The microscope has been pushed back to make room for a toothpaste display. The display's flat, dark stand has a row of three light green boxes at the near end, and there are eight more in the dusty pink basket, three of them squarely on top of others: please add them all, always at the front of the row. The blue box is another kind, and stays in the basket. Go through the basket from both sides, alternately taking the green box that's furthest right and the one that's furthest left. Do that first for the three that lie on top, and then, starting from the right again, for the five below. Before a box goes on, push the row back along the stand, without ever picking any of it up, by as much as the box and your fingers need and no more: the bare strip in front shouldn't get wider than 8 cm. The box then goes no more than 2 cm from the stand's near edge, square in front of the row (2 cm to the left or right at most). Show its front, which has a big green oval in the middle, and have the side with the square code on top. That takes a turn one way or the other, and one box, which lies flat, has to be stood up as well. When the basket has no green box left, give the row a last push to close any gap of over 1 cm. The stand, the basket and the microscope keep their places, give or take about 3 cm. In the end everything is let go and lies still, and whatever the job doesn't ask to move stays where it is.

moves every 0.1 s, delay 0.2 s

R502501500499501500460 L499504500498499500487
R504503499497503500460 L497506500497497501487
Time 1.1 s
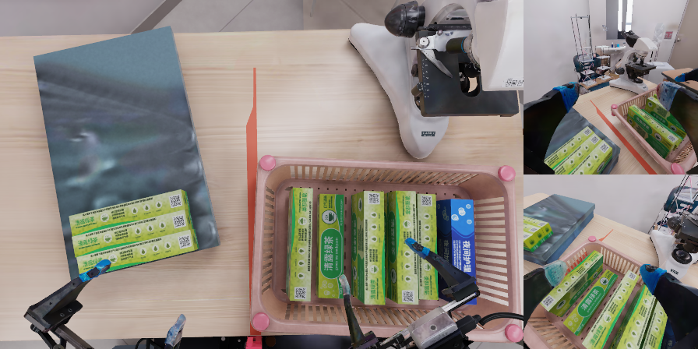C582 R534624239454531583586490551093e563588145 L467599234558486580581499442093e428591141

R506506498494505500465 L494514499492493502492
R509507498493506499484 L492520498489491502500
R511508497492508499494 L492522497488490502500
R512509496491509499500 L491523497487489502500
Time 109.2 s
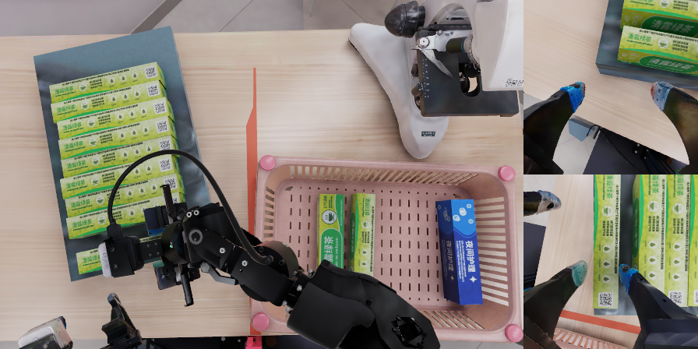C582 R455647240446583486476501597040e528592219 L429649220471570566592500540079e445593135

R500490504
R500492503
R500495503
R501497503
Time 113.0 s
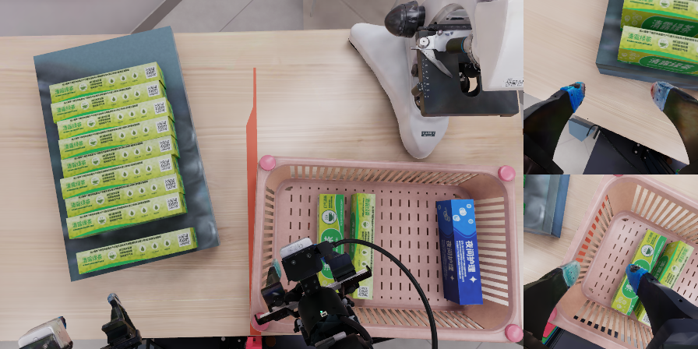C582 R511648238481584552593499537058e566600180 L429649220471570566592500540079e445593135

R524503495500518500500e490504474 L511501506499502499500
R523503495499516500500e487506471 L522502514498505499500
R520505494498515501500 L527502518497507499500
R514504495499510500500 L523500517499506499500
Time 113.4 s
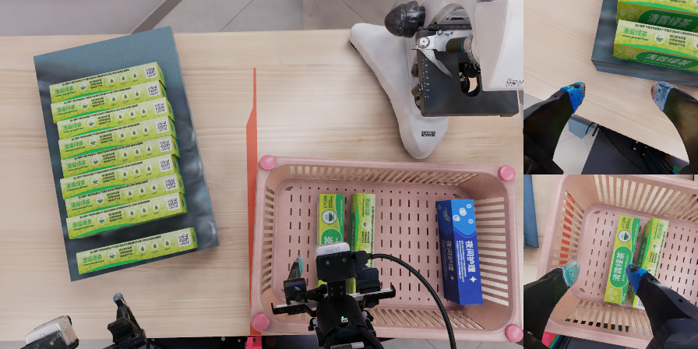C582 R521648237495583555599498512058e565600173 L432650220473572564592500538079e445594136

R508506496500506500500 L518500515499505499500
R505509497500504500500e483506483 L516501512498505499500
R505510497499504500500e480507482 L515500512499504499500
R504511495498504501500 L511501510499503500500
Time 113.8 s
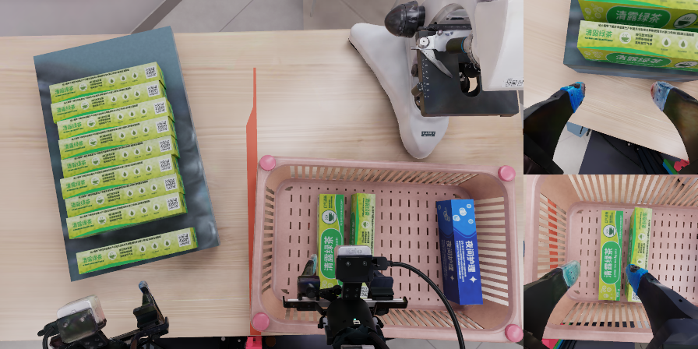C582 R526649237501583556600499500058e562601167 L441651225480575563595500531079e444598140

R504508496 L509501508
R502506497499501500500 L507501506500502500500e507506505
R500507497e481505488 L507501505
R499508498e477506486 L507501505499501499500
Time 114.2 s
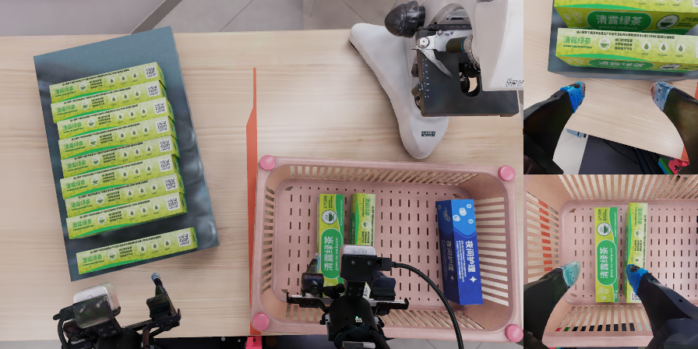C582 R528652236504583555600499495058e557603163 L445651228483576563596500527079e444601143

R499511495 L506500506499501499500
R501510496 L507500506499502500500
R500506498 L505500505
R499504497e488502493 L503500503
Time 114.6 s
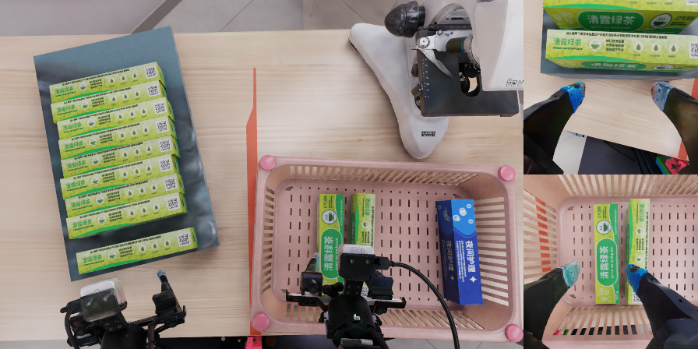C582 R528654236504583555600499495058e552605160 L447652229484577562597500525079e446602144

R499502498e488502493 L501500502
R499503496 L501500502
R500503497 L501500502
R499503497
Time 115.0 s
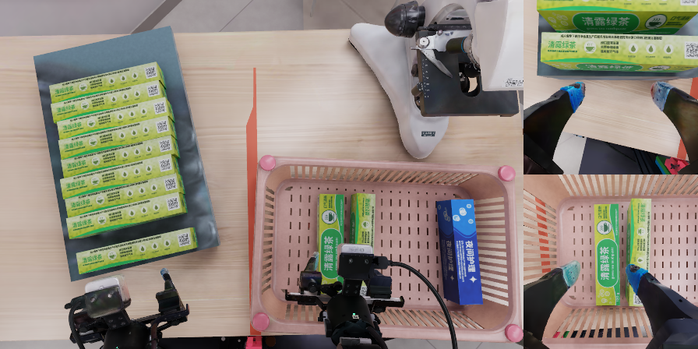C582 R528655237503583555600500495058e549605159 L448652230485577562597500524079e446603145

R499502498
hold
hold
hold
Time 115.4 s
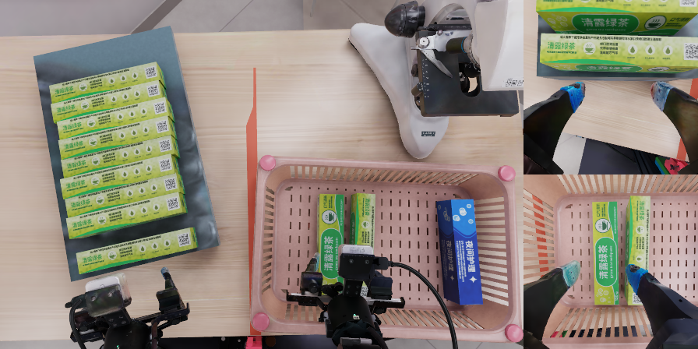C582 R528655236504584555600499494058e549605158 L448652230485577562597500524079e446603146

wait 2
R501505499 L500504502
R501511499 L500507504
R501520497 L498510509501500499500
R501525497e489502497 L498512514
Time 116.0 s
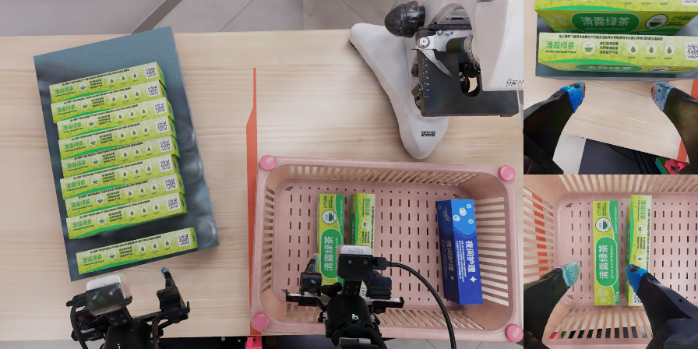C582 R528656236504583555600499495058e549605158 L448652231484577562597500524079e446603146

R502526497e489503499 L496508518
R502524498 L495503521
R503521500 L495499520
R501519502 L495499518
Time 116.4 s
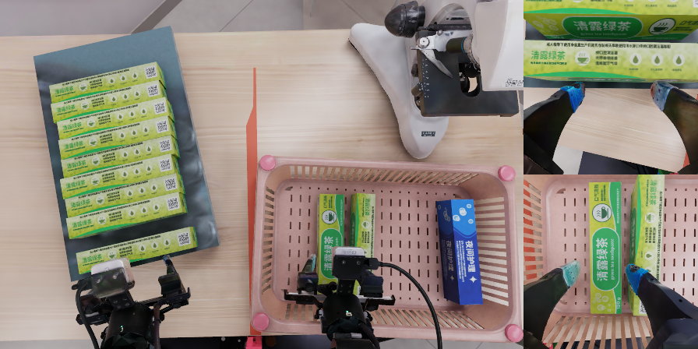C582 R528666234503584555600499496058e546606158 L447657236485577562597500524079e446606151

R502514503 L496499515
R502510502 L496499514
R502504503501500500460 L496498513
R502500503501500501460 L494496515
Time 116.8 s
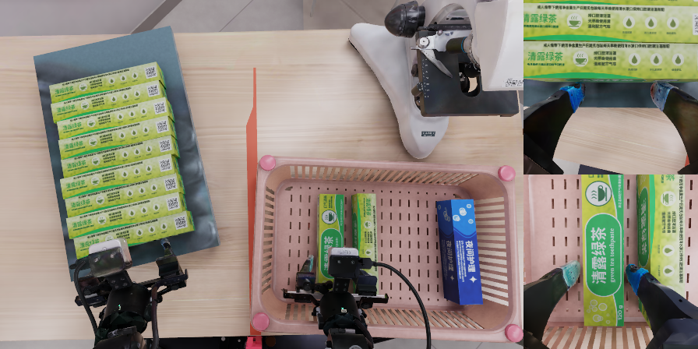C582 R528673234503584554600499496058e544607159 L447657242486578561597499524079e446609156

R502493504501500501460 L493495518503500501500
R501488503501500500460 L492494519503500502500
R501476504501500500460 L492493520504500502500
R501468504502500500460 L492493520504500502500
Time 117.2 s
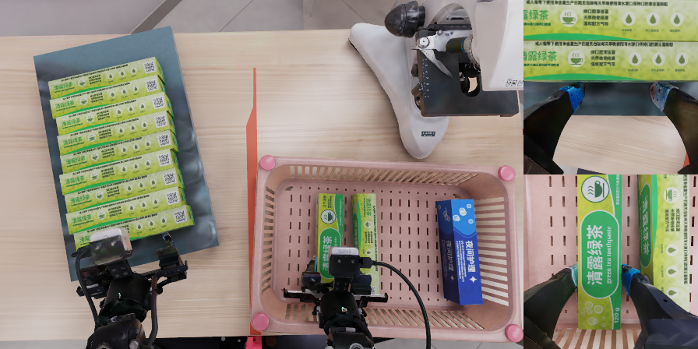C582 R528673234502585553600500496041e544607159 L447658245487579559597498524079e446610160

R501460506503500500490 L492492519504500502500e493501513
R501458505 L492492518504500501500e492501512
R501468505 L493492514504500502500
R501468506503501499490 L494492513504500502500
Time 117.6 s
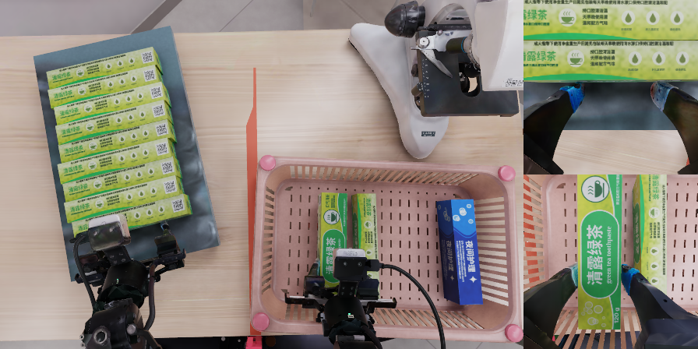C582 R528662233502585552600500496041e547605157 L446659249487579559597498523079e445611164

R502465503 L494493511504500502500
R501468505503500500490 L494492511504500502500
R500474505503499501490e494500497 L495492504504500502500
R501477503e491501497 L497492498504500502500
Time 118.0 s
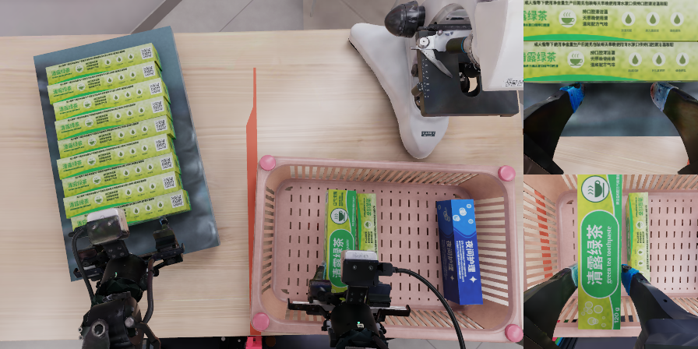C582 R528650234503585553600499495041e548604156 L445659251487579559597498523079e444611166

R501483504 L498487494503500502500
R501491504 L498484493
R501496503 L499486492
R500496503 L498491492
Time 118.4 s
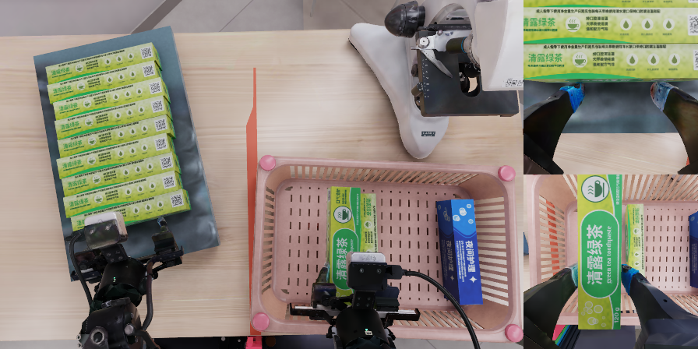C582 R528644234502585553600500496041e547605156 L445655250486577562597499523079e444611164

R500497503 L498492495
R500496503 L497492496
R501497502 L497491497
R501498502e494501498 L497492497
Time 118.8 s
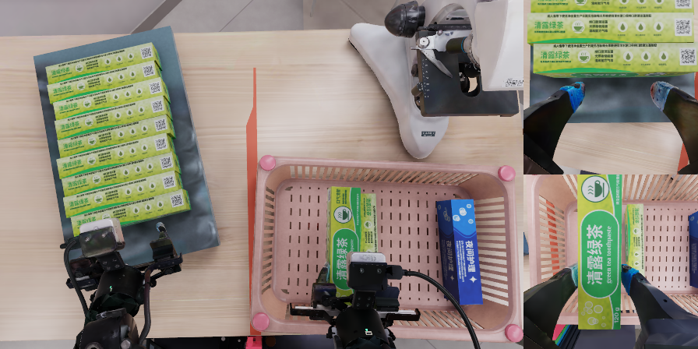C582 R528644234502585553600500496041e547605155 L446652248487577562597499523079e443610162

Re494501498 L497492497
L497494497
L497497498
L497498499e504500497
